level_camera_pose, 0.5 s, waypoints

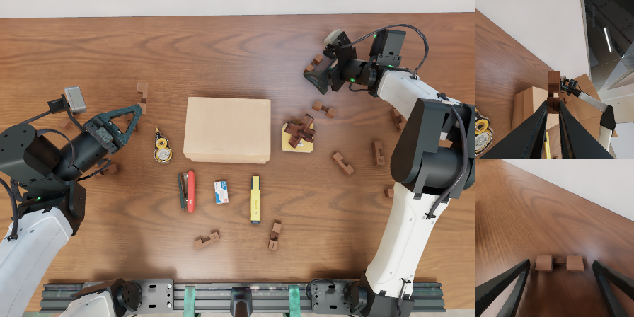R 215 688 445, -65 54 53, 64 2 77, 90. L -201 494 218, 65 18 74, 47 -86 -21, 17. Camera 705, -1 97 25, 100 1 0
R554672361435554553564502577090 L450624304565518574547414479017

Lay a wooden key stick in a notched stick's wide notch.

R552672362435554554565501576090 L450624304565518574547414479000
